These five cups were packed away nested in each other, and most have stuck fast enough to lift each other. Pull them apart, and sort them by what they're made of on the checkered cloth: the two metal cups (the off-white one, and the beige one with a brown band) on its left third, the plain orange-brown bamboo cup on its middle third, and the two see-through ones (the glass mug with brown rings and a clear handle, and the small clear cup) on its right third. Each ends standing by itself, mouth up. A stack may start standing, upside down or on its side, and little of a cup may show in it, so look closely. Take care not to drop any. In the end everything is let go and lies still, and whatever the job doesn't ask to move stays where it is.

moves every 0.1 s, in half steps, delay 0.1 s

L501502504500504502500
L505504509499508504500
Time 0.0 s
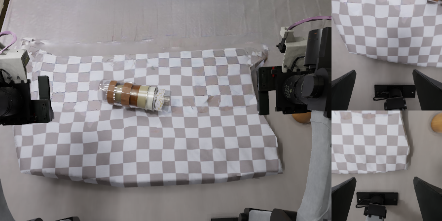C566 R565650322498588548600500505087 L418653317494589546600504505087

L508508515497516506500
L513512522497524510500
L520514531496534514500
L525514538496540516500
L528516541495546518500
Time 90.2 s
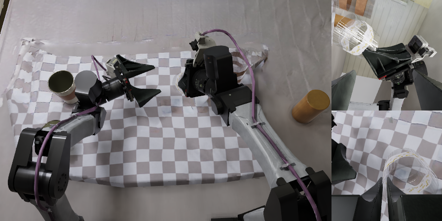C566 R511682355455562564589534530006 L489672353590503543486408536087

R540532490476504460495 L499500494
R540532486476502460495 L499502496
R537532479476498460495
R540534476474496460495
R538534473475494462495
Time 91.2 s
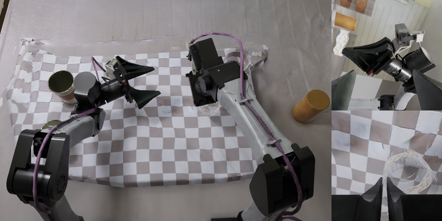C566 R524692345489592536598503522006 L489672352590503542486407536087

R512556488492494489495
R511560481489494490495
R509558481489494492495
R509550481489496492495
R509544481489496492495
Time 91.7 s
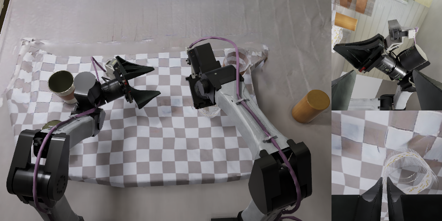C566 R525697345491593537597501523006 L489672352590503542486408536087

R509540483491496495495
R507540483491496495495
R507540481489496494495
R507538483489496494495
R507540483491496495495
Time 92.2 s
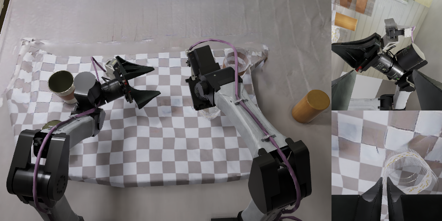C566 R525699345491593537597500522006 L489672352590503542486408536087

R507532483491496495495
R509522481489496494495
R507518481491496495495
R507516483491496495495
R506516487493496495495
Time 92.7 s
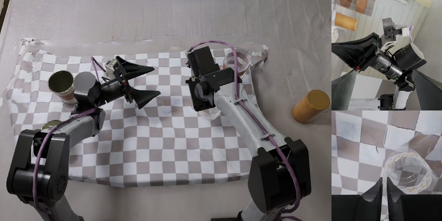C566 R525700345491593536597500522006 L489672352590503542486408536087

R506516487493496495495
R506516489493496495495
R506516489493496495495
R506516489493496495495
R506516489493496495495
R506516489493496495495
R503514492494496497495
R503510494
R503508494
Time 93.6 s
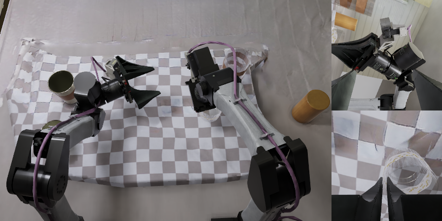C566 R526701344492594534597499524006 L489672352590503542486407536087

R503510494
R501508494
R501510494
R503508494
R503510494
R503508494
R501508494
R501510494
R503510494
R501510494
R500504498496498499523
R500498500498498500523
R500498502498498500517
R497496506
R497484506
